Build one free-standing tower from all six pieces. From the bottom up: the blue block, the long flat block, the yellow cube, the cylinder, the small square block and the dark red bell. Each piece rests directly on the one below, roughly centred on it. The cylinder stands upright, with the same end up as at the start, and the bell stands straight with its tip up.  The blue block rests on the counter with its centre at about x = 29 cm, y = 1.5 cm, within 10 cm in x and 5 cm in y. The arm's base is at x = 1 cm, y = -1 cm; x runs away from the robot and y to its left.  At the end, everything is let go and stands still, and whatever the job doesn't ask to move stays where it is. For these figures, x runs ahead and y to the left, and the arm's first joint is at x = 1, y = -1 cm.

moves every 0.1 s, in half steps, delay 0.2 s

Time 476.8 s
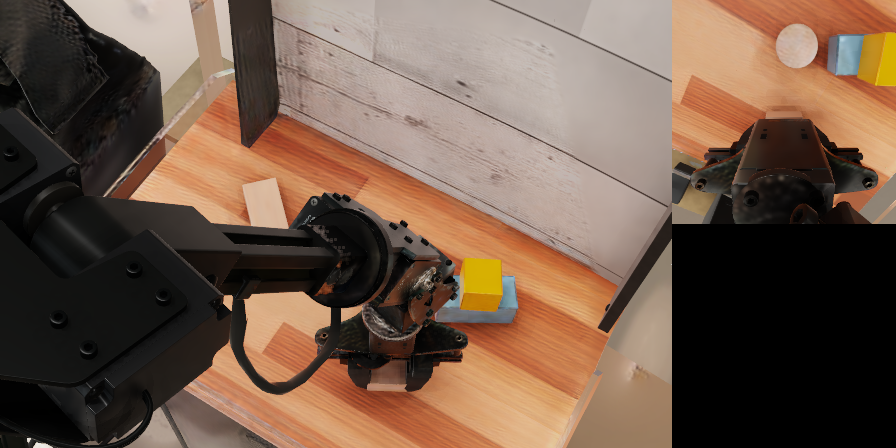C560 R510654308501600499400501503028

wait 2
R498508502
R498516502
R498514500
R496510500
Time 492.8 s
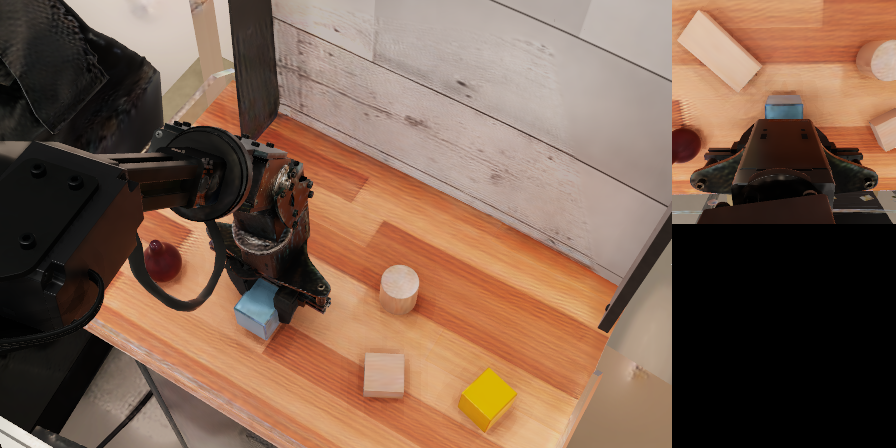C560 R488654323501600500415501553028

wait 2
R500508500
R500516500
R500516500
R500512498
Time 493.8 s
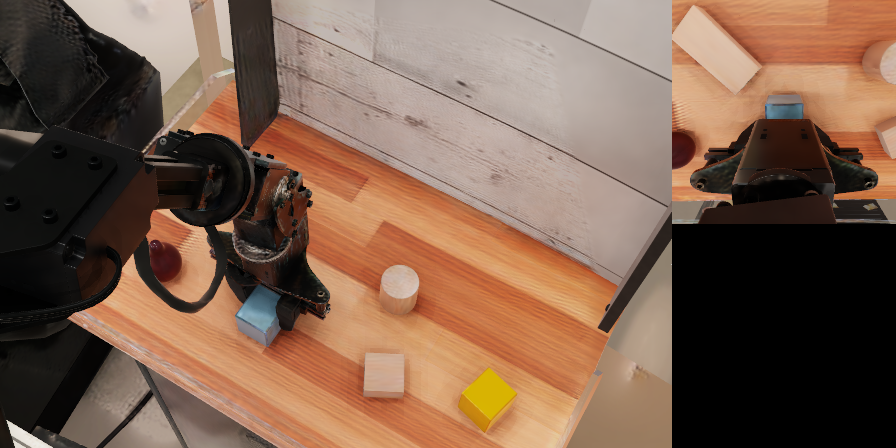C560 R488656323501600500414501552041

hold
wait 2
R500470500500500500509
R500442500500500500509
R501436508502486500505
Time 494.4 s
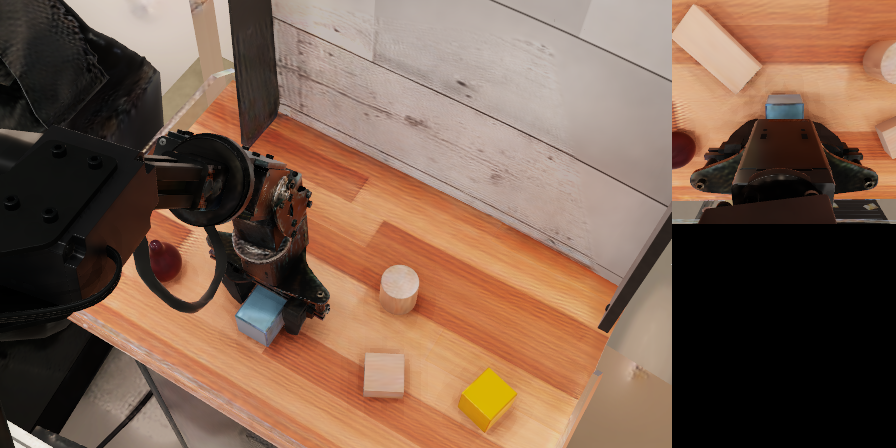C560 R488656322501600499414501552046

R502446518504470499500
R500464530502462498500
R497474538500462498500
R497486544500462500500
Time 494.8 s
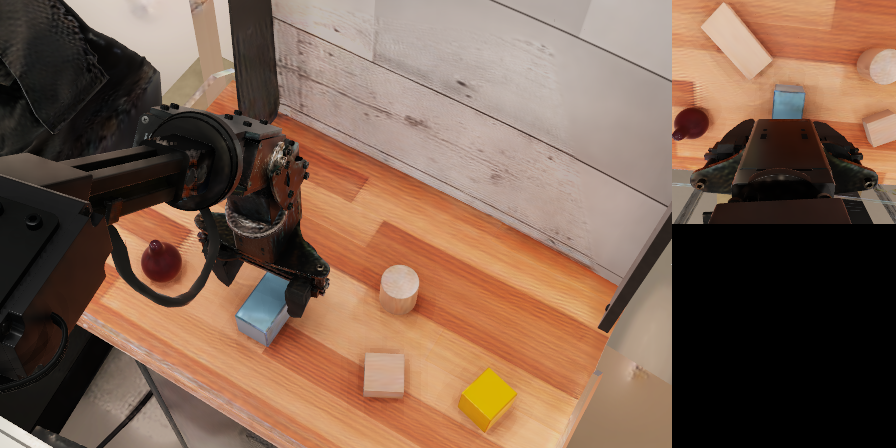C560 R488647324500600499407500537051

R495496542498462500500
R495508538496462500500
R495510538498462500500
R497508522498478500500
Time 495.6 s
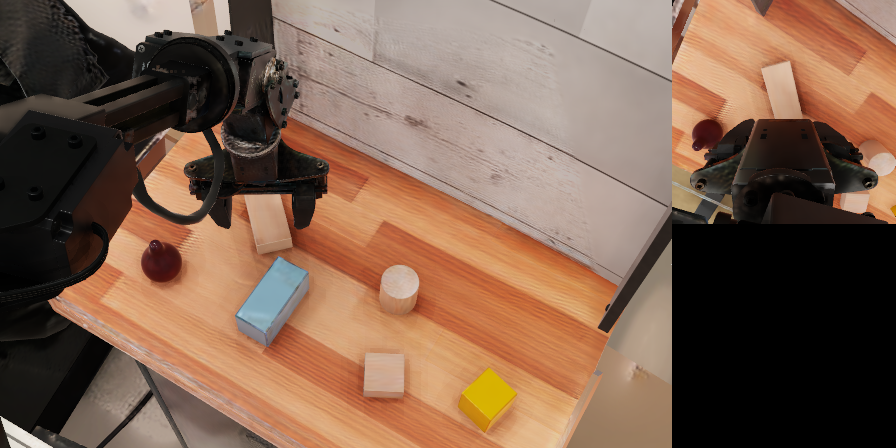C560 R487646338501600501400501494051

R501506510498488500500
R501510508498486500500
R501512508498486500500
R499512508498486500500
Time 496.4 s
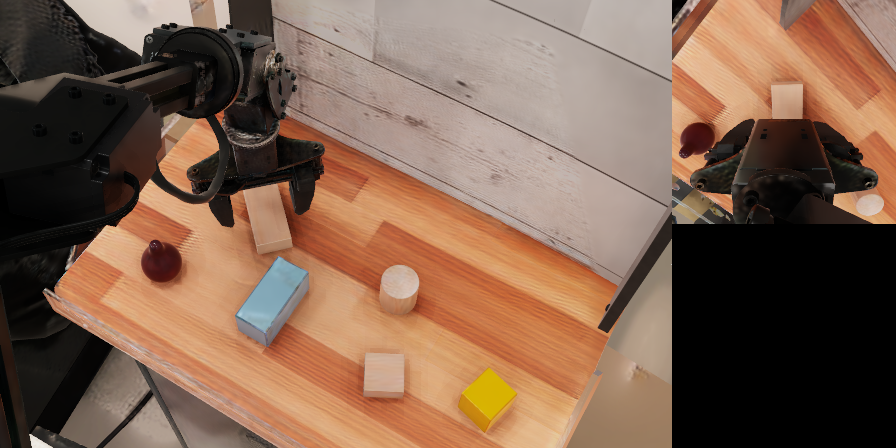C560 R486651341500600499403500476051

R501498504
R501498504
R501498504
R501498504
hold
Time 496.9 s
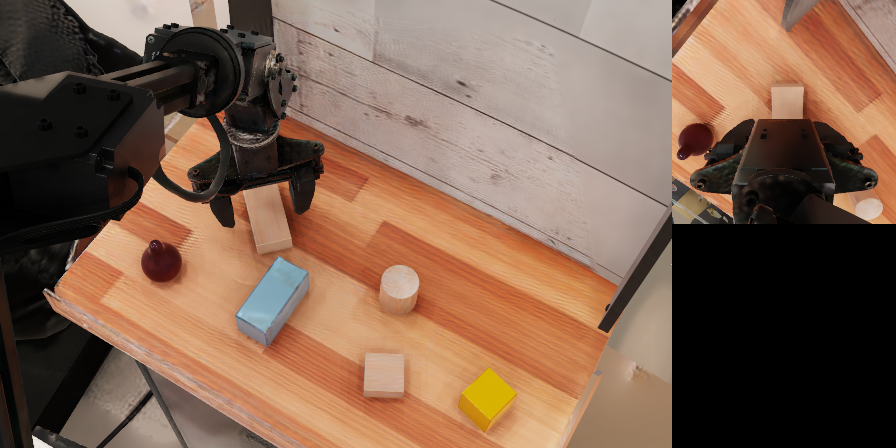C560 R486651342500600499403500475051

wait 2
R502520500
R500542500
R499540496
R497528494
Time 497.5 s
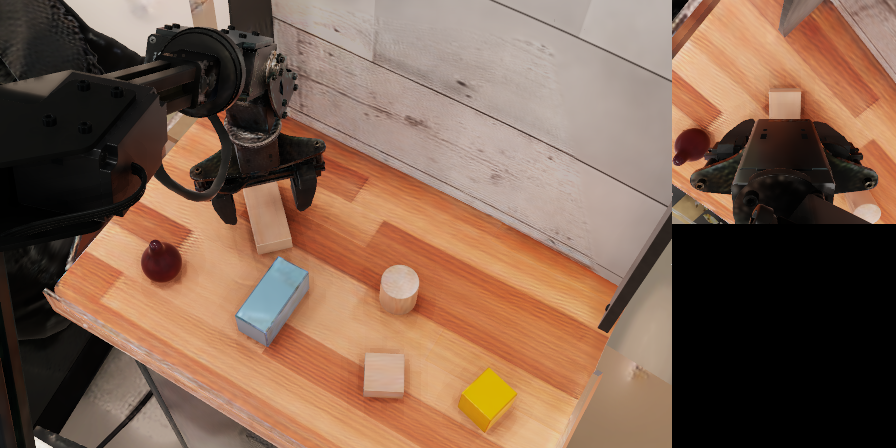C560 R487654343501600501403501475051

R498510498500498500469
R500504498498500500469
R498502498500500500481
R499502496500500500492
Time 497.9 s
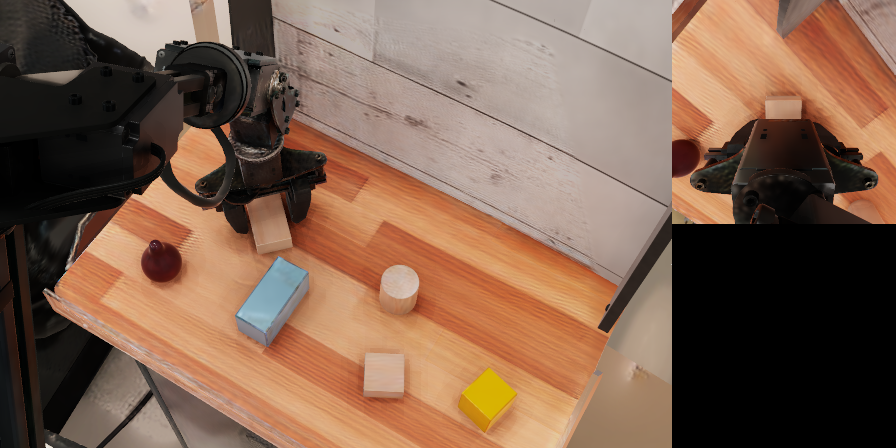C560 R487657343501600501403501474028

R499502496498500500492
R498502498498500500492
R498480498
R498456498
R501448494500518500490
R503446492502534500490
R504454482502540500490
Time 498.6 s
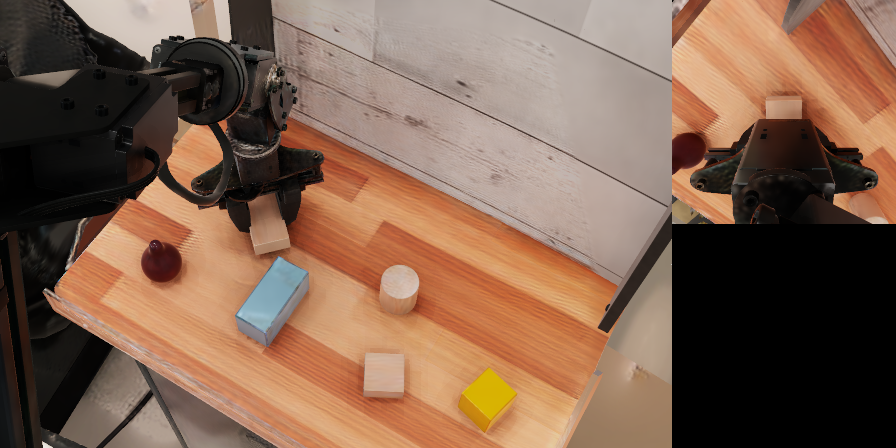C560 R486653342500600499403500477028

R508460471500540500490
R507468461500540500490
R512474455500540500490
R512482453500540500490
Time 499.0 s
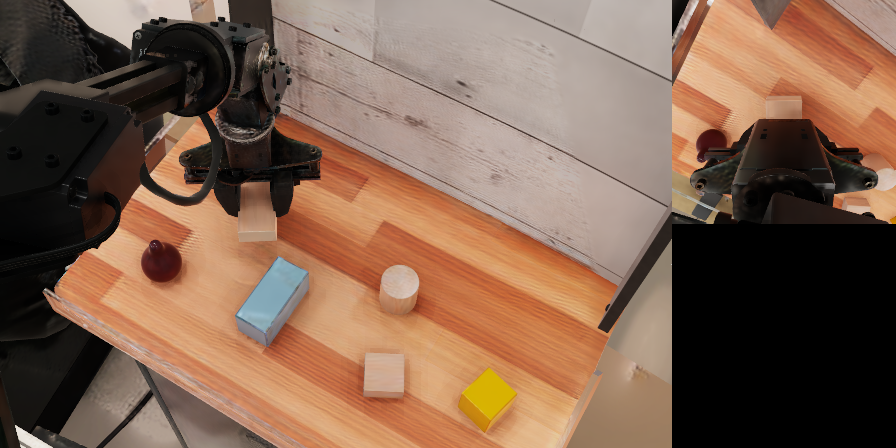C560 R486646338500600500400500503028

R514486455500542500490
R510490471500526500490
R511494477502522498490
R509498475502526498490
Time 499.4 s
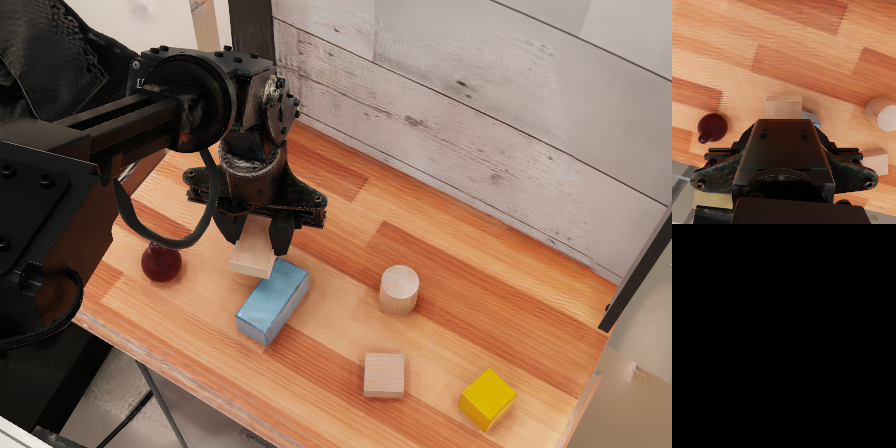C560 R487644331500600498403500524028

R509498473500526500490
R508496483500518500490
R506500487502516498490
R506504487502518498490
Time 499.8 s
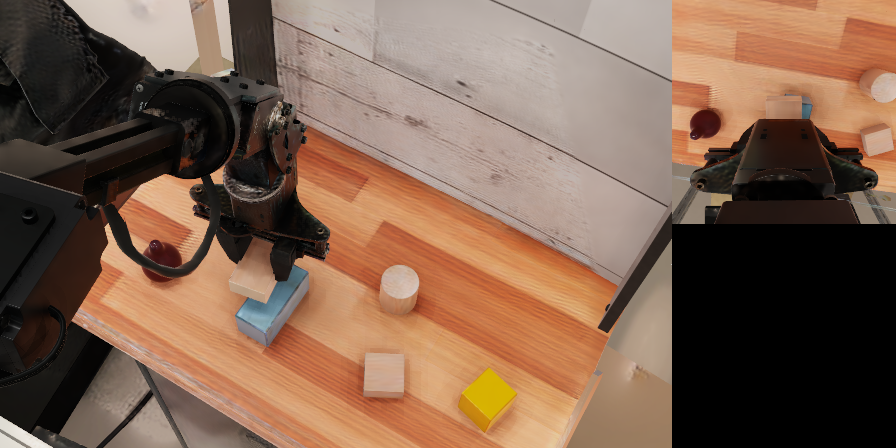C560 R488644326499600498408500539028

R506504487502518498490
R507504489502518500490
R507504489500518500490
R507504489500514498490
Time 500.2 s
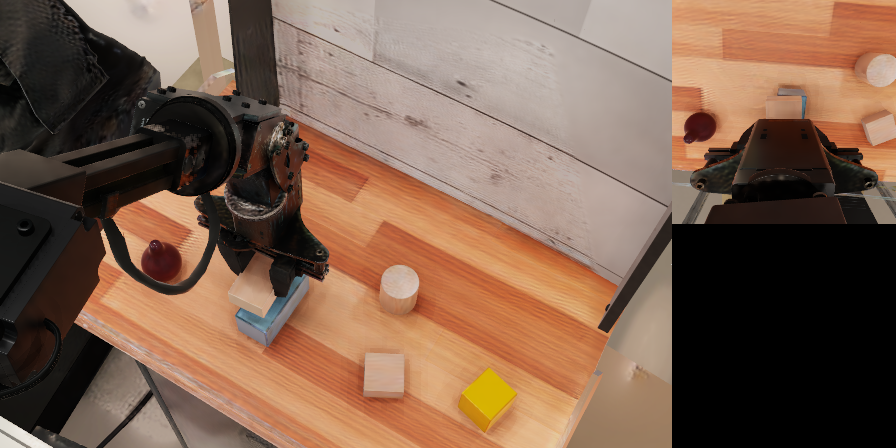C560 R488646324500600499412500547028

R505500495502508498490
R502498496
R506496499
R506496499
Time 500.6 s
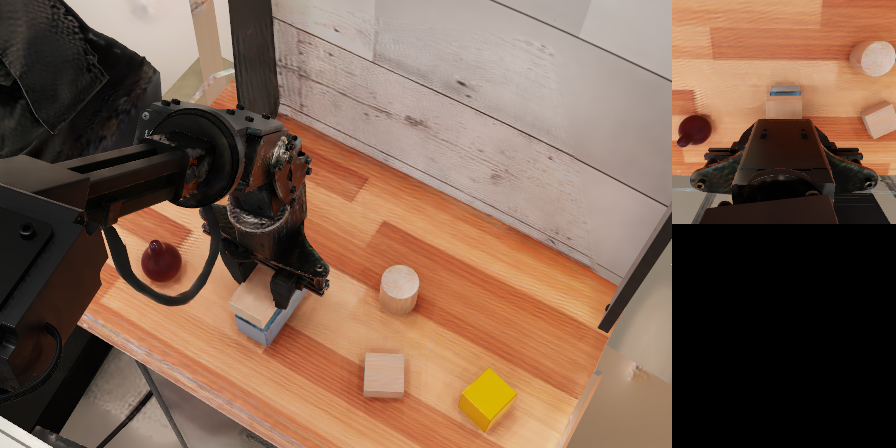C560 R488647323500600499414501551028

R504496499
R504496499
R504496500
hold
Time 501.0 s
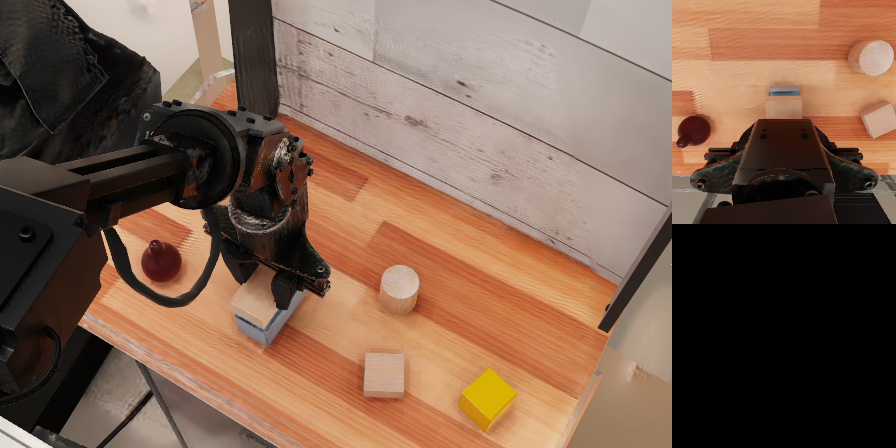C560 R488647323500600499415500552028

hold
hold
R496510501500498500490
R490524501498496500490
R490526499
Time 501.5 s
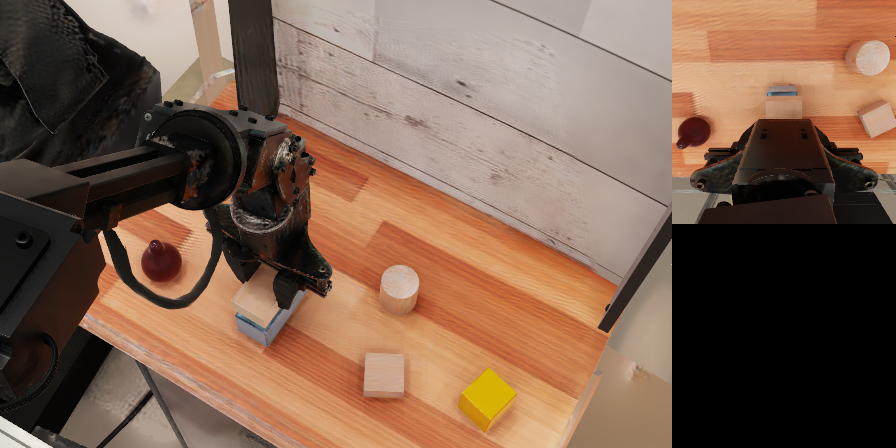C560 R489647323501600500415500553028

R492524497
R494516497498498502516
R496508500498498502516
R498506500498498500511
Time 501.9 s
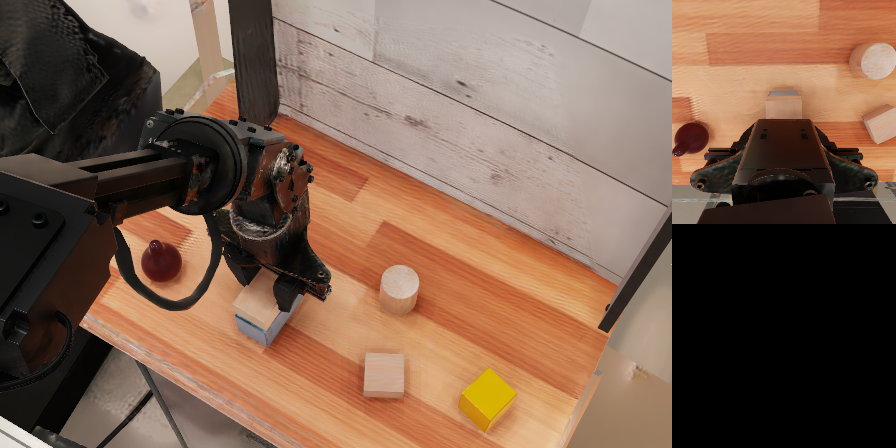C560 R489649323501600501415500553031

R496506498
R496506498
R496506498
R498504500
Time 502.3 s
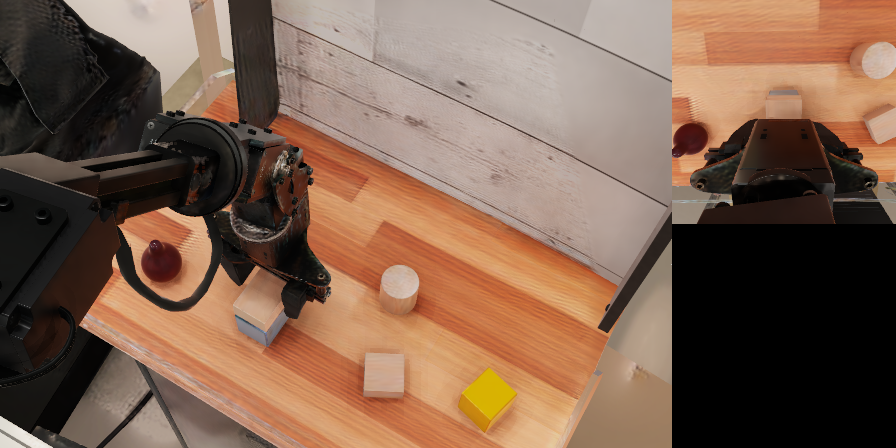C560 R489649323501600501415500553042

R498480498498498502509
R498458498500498500509
R524440487500504500506
R547428480502510498500
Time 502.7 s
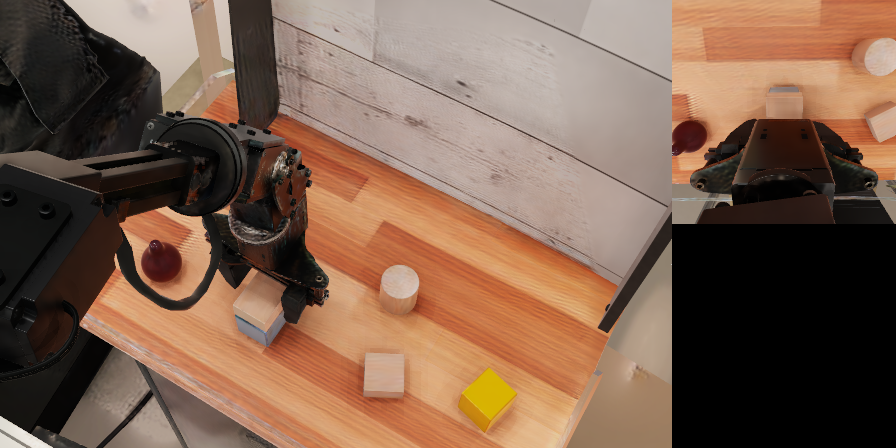C560 R488648322500600498415501553050

R566450474502514498500
R574476469502512498500
R567490466500510498500
R567496464500512498500
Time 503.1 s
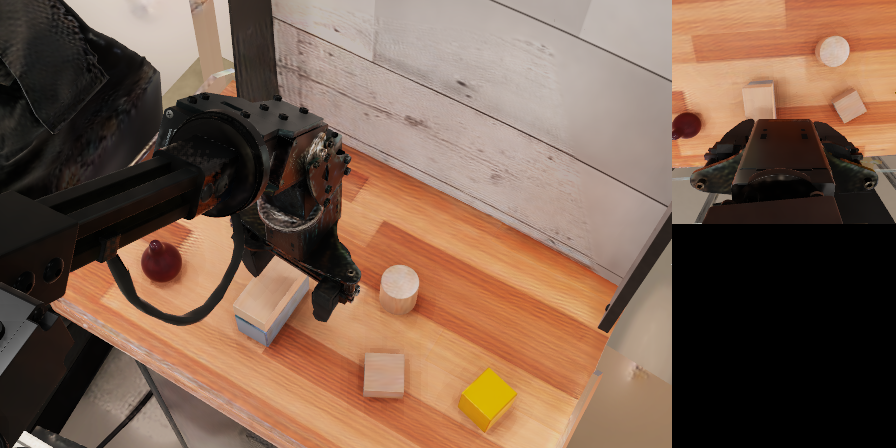C560 R497640318499600499419500559052

R569504462498510500500
R567506466498510500500
R563512464498510500500
R563514466498510500500
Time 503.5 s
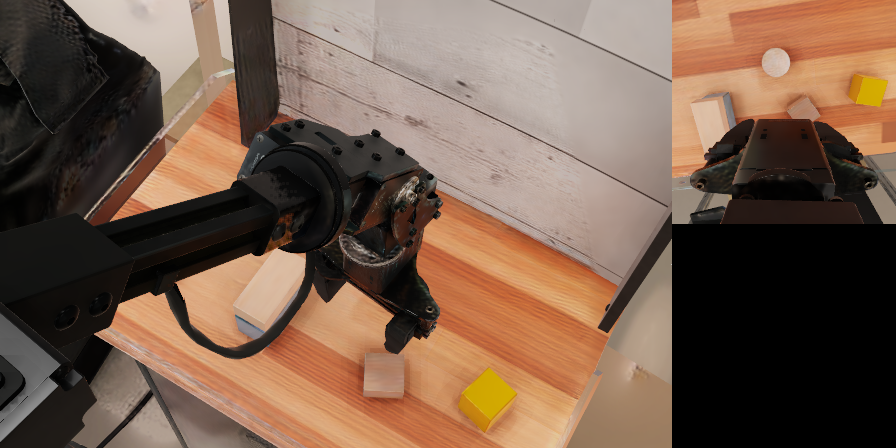C560 R509639312500600500423500564052

R561516467498510500500
R541510479
R533512482500504498500
R532514486
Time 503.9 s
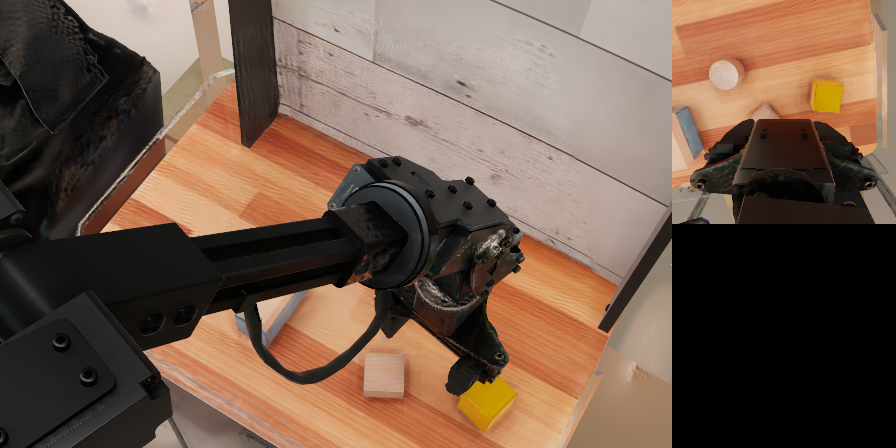C560 R518642307499600499428500569052

R530516484500504500500
R524512487
R521508491
R519506492500502498500
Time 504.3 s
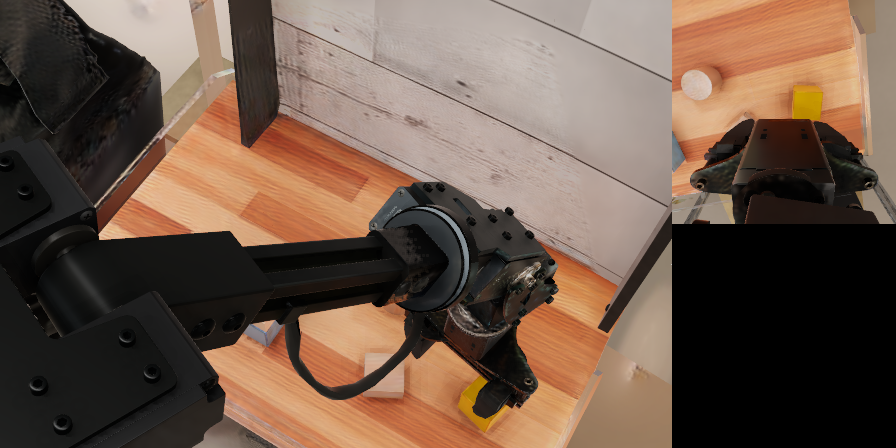C560 R522645304499600499429500570052

R517506492
R519506492
R519508492500502498500
R515504494
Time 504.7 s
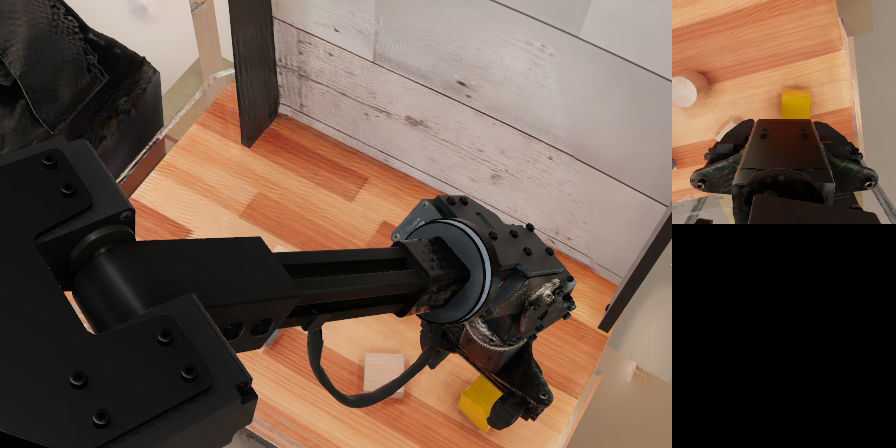C560 R525647303499600499430500571052

R508502497
R508500499
R506498499
R506496499
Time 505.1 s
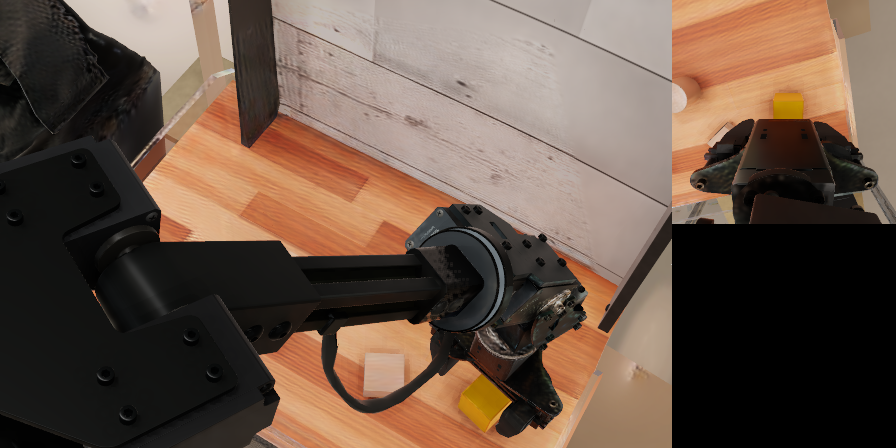C560 R526647303499600499431500572052

R504498499
R504498499
R504498499
hold
hold
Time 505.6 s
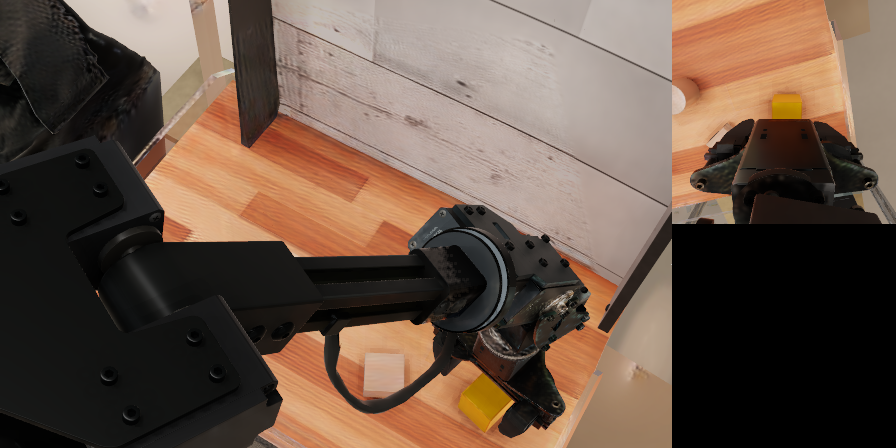C560 R526647303499600500431500572052

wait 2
R502514500
R500530500
R496544498
R496548498
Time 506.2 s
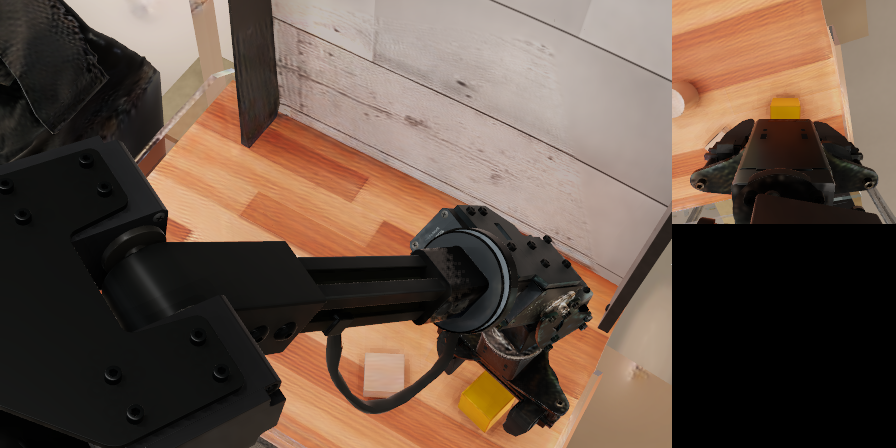C560 R527649303501600501431500572052

R494538497
R491530495
R492516497500500504467
R492508497500500504467
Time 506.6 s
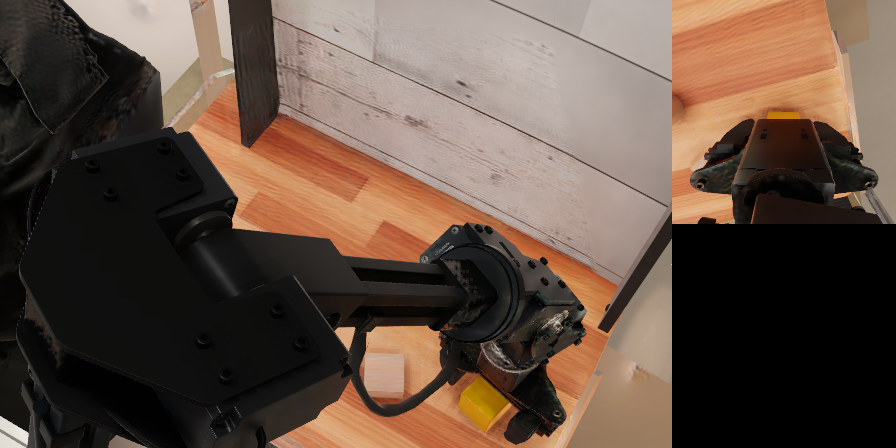C560 R528655304502600501430501572052

R494504497500502502479
R494504499498502502492
R494504497500502502492
R494504499500502502492
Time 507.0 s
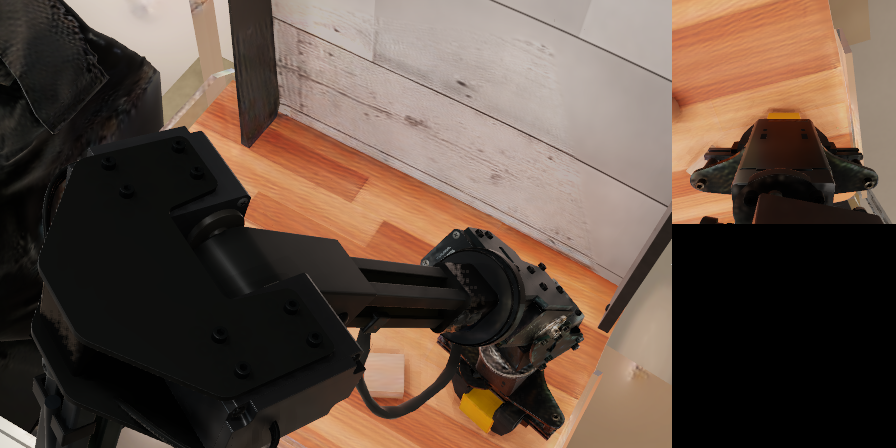C560 R528656303501600500430501571027

R494482499
R496458498
R468446512498494502490
R448436532502488498490
R433450538500486498490
R431462540500486498490
R441472533500488500490
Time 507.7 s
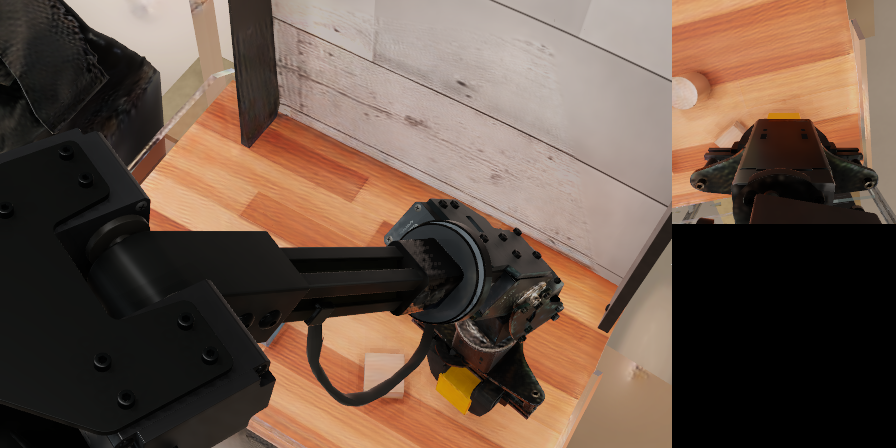C560 R520647307500600500427500568027

R442476531500488500490
R437478532500490500490
R440480531500488500490
R439482533500488500490
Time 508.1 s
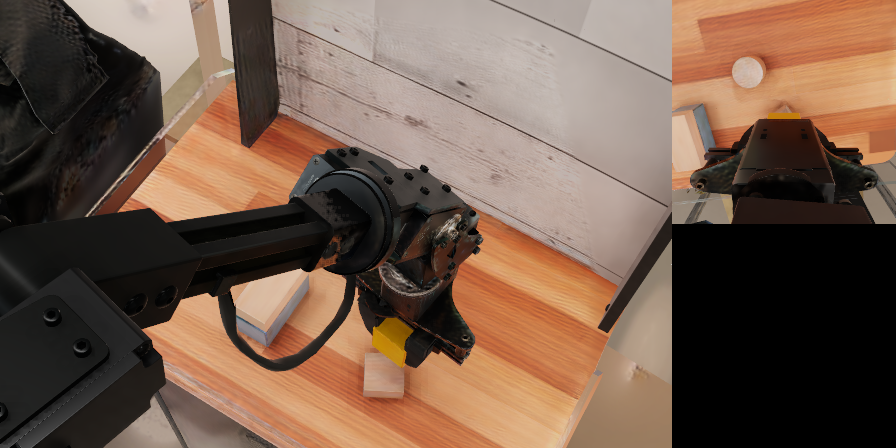C560 R509643313500600500423500563027

R438486530498490500490
R442490527498490500490
R462492517500490500490
R470498512500492500490
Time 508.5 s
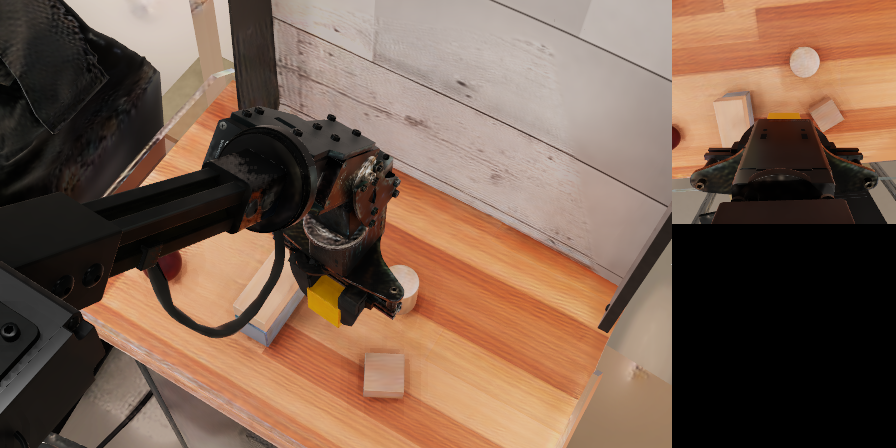C560 R498641319500600500419500558027

R472504511
R472504511500496500490
R477506509
R483504510500498498490
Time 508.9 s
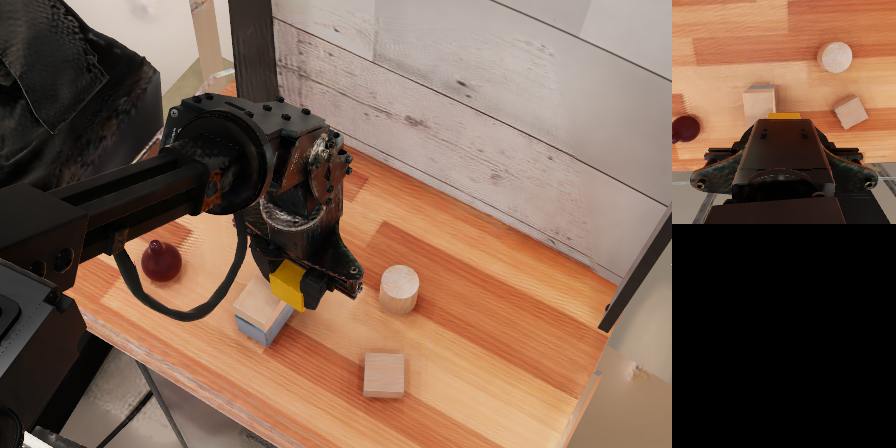C560 R493641321500600499416500555027

R485504510500496498490
R485504510
R487506508
R487506506500496500490
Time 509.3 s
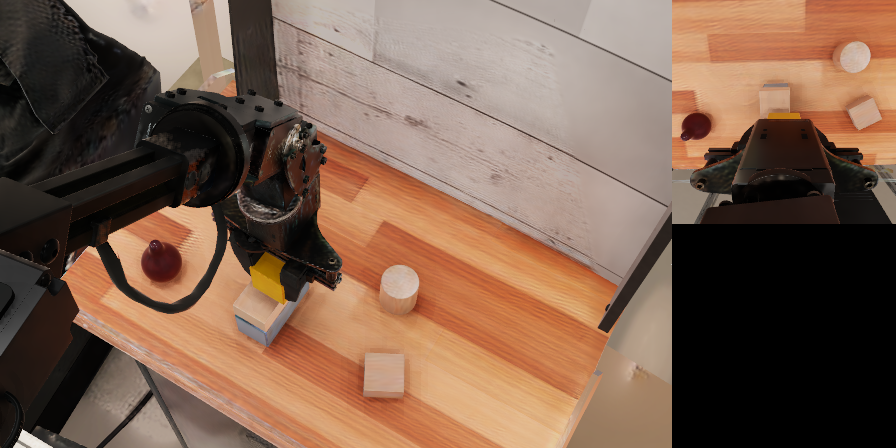C560 R490642322500600500416500554027

R491504505
R496500503
hold
hold
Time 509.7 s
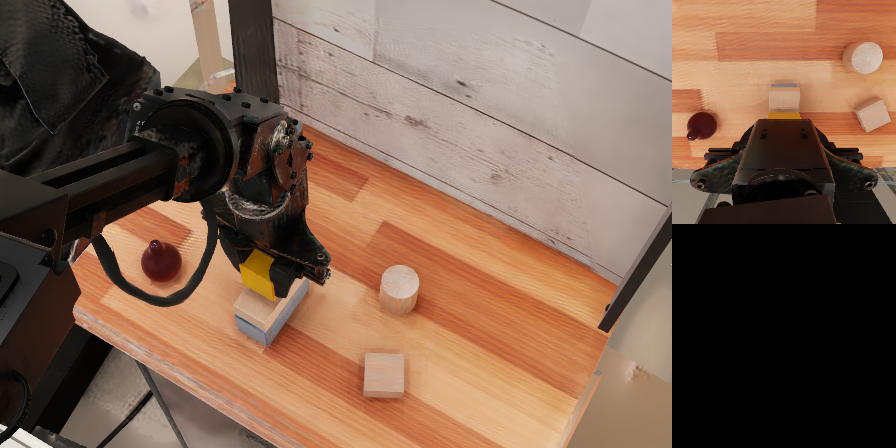C560 R488642323500600500415500552027

R500508502
R500516502
R498516500
R498512500
R498506500500500500517
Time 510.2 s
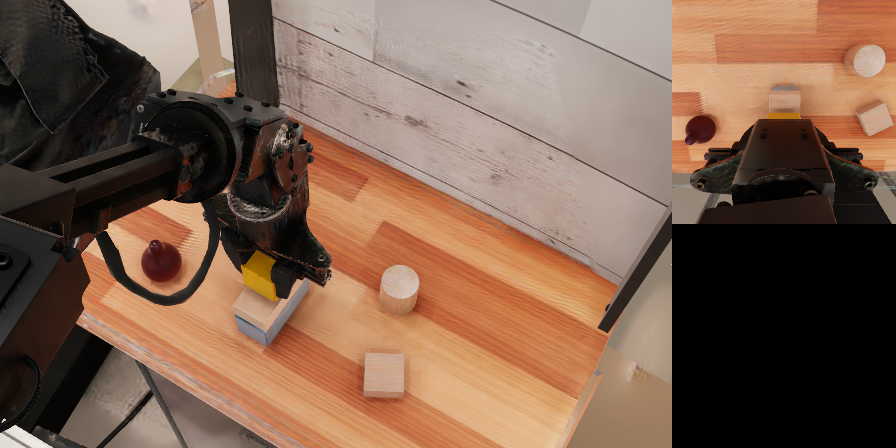C560 R489644323500600500415500552027

R500502500500502500517
R498500500500500500512
hold
hold
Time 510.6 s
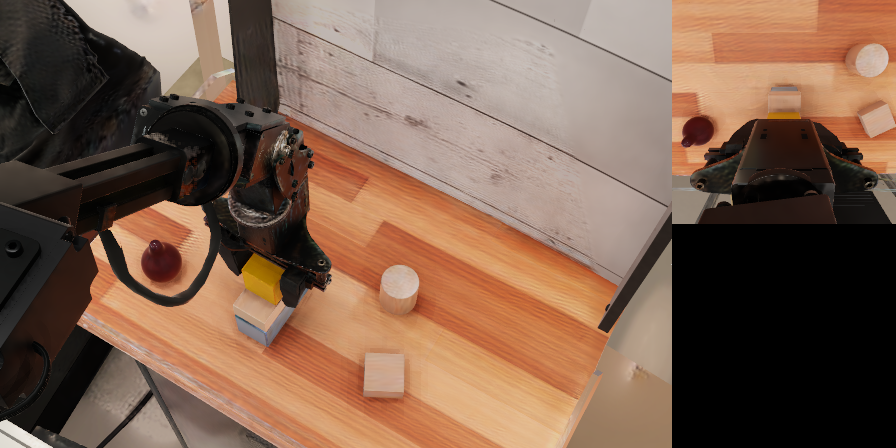C560 R489645323500600500415500552042

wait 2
R500470502500500500509
R500440502500500500509
R520422501500496500506
R541414507504490497500
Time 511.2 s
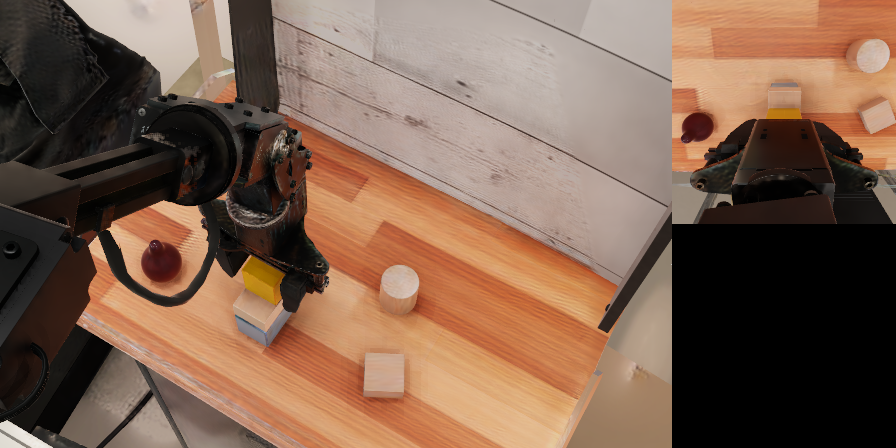C560 R488644322499600498415501552048

R562450506504488497500
R578484502502490498500
R569502499
R561524496498496500500
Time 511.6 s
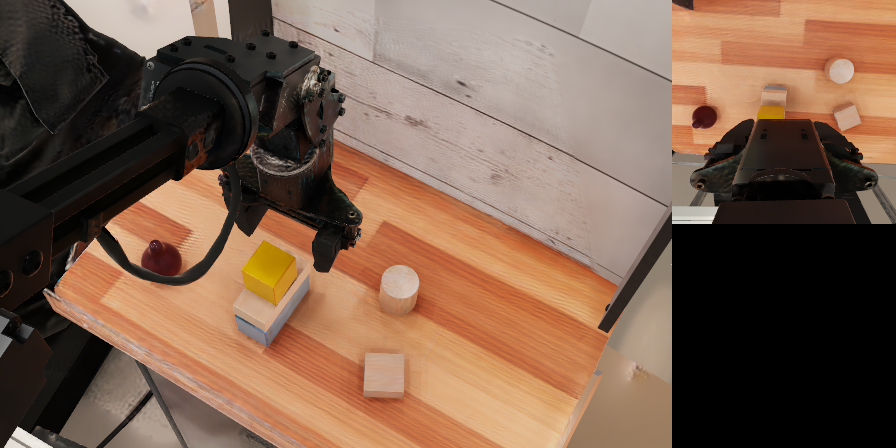C560 R497631325501600502410500545052

R555536497498492500500
R553538497498494500500
R534522498
R522522499
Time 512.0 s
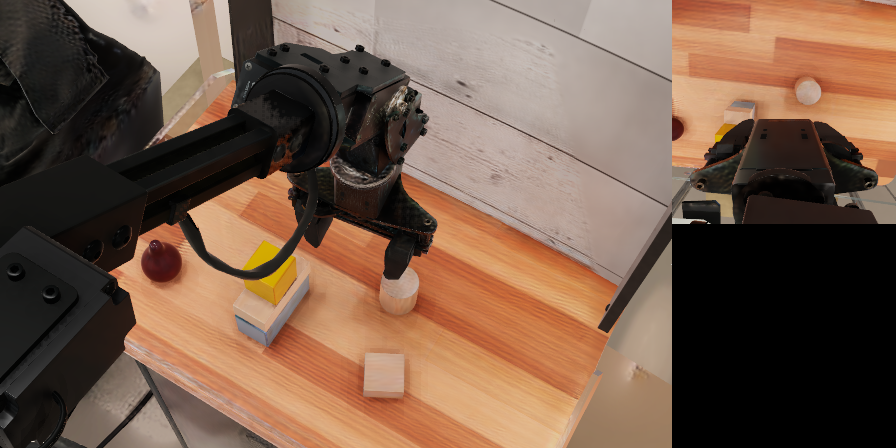C560 R507637324500600499409500540052

R516526502500496500500
R516528500500494500500
R514520500
R512516500
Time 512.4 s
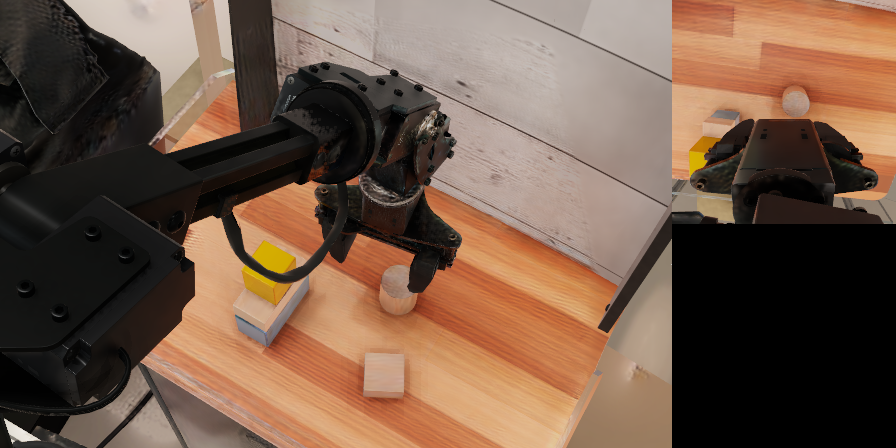C560 R509642324500600499408500538052

R510514499500498500500
R508514499
R510514499
R510514499500498500500
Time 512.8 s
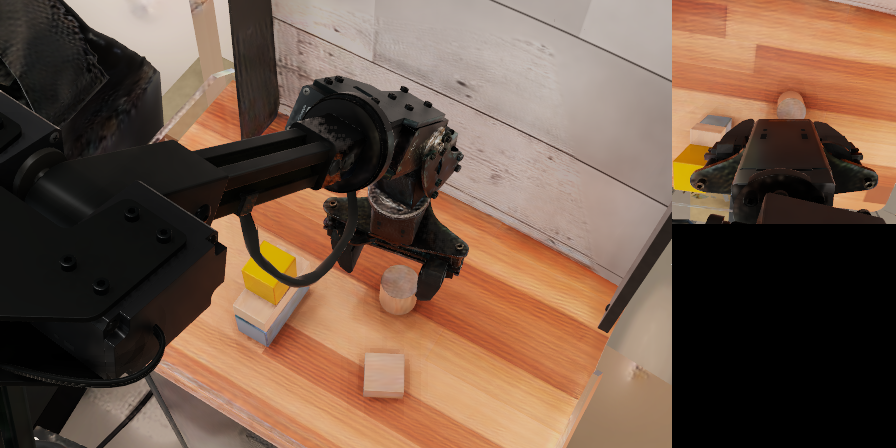C560 R511645324500600499407500537052

R508510499
R508502501
R506500501
R506498501
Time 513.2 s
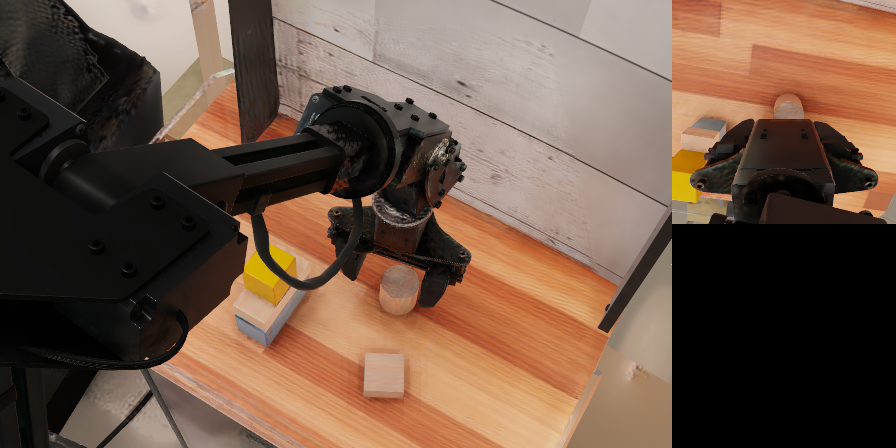C560 R511647324499600498407500536052

R506498501
R506500501
R504500500
hold
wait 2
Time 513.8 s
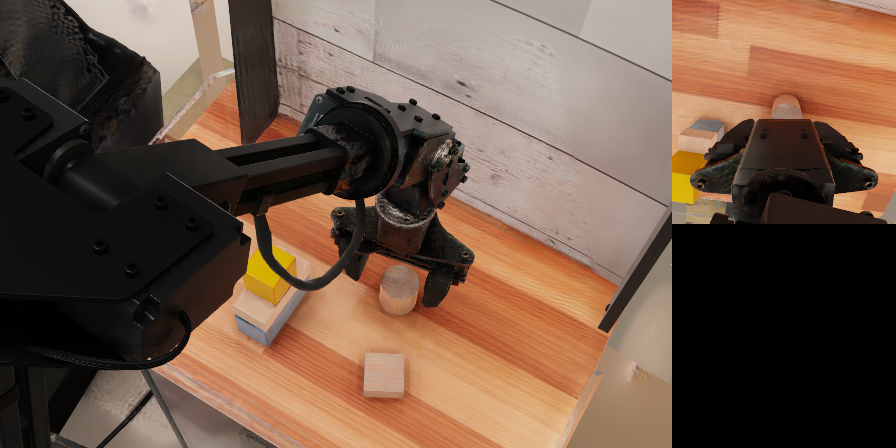C560 R512647324500600499407500536052

hold
R502514502
R500528500
R498540498
R497546496
R496538498
R497528496
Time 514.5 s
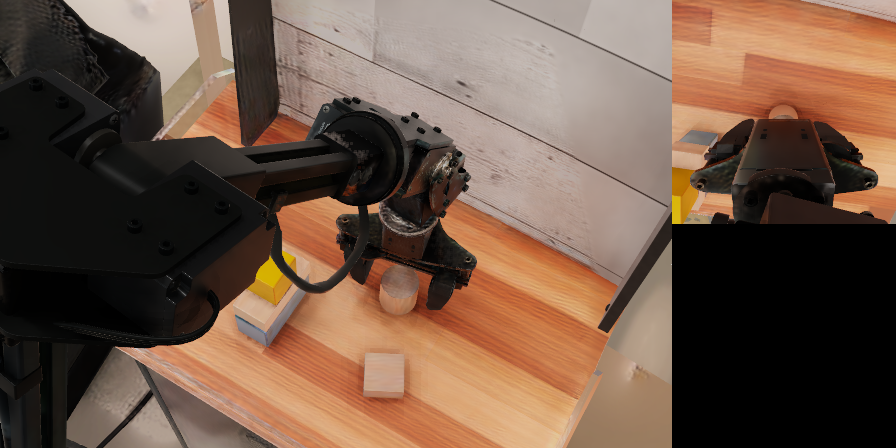C560 R513653325502600501407501536052

R495514495498500502468
R494506497500500502468
R494504497500500500480
R494502497498500502492
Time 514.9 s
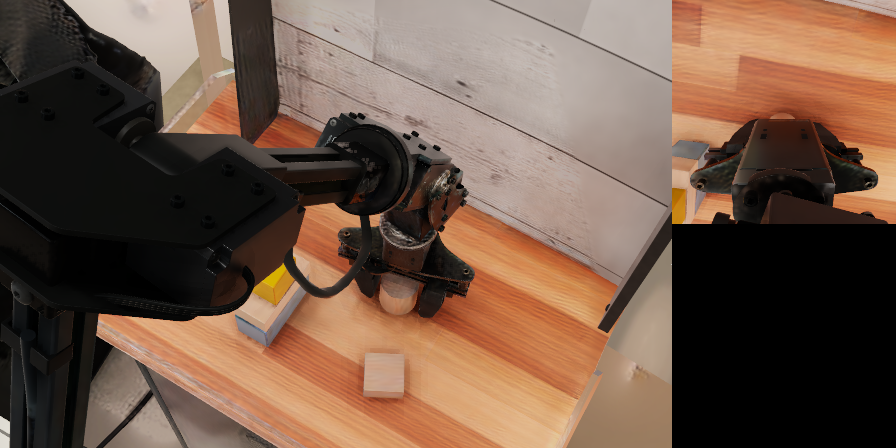C560 R513656325502600500406501535029

R497502496498502502492
R495504495500502502492
R496480498
R496458498
R488432497498496502490
R486406502500490498490
R468406502502488498490
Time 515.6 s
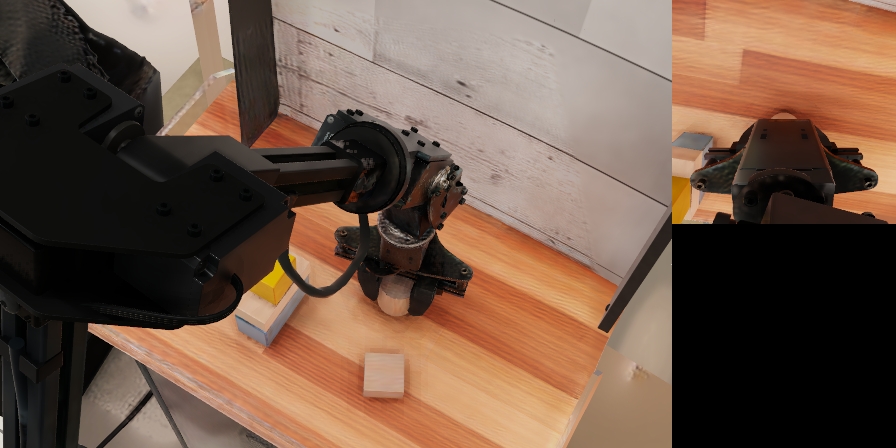C560 R512651324499600498406500535028

R450414500502486498490
R437436502502484496490
R438458498502488498490
R444472497500490500490
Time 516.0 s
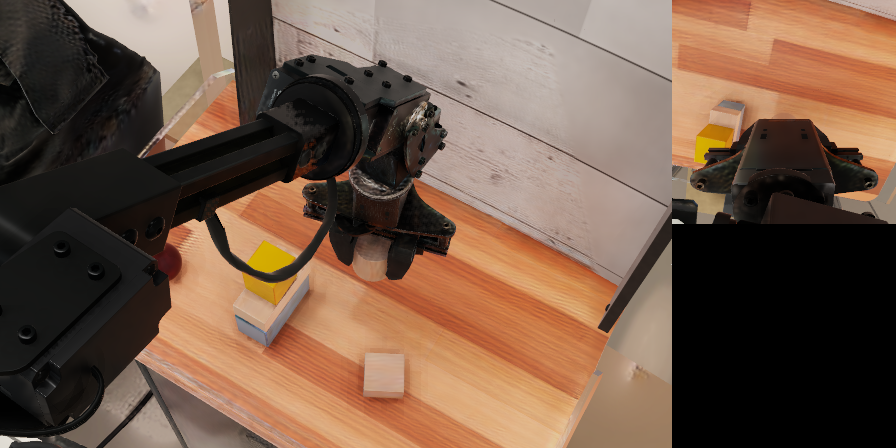C560 R504636324500600500404500527028

R464480498498494498490
R470492498498496498490
R470500496498496500490
R472502497500494500490
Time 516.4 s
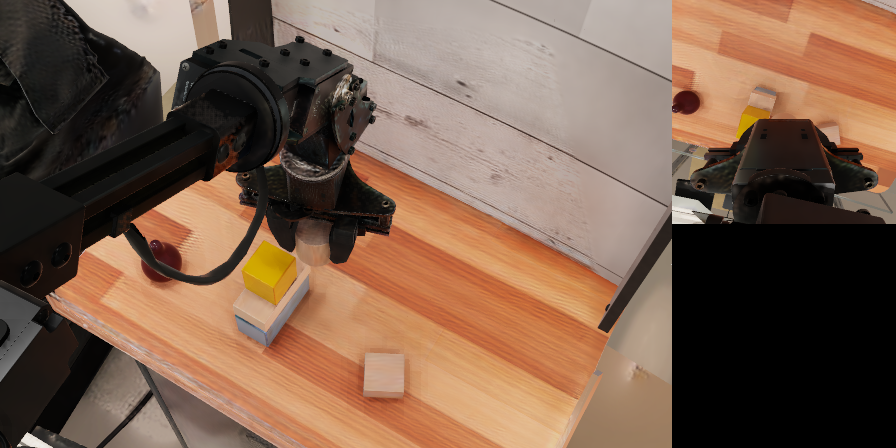C560 R496633324500600500403500524028

R478500497
R482498500500498498490
R484498502502498498490
R483498504
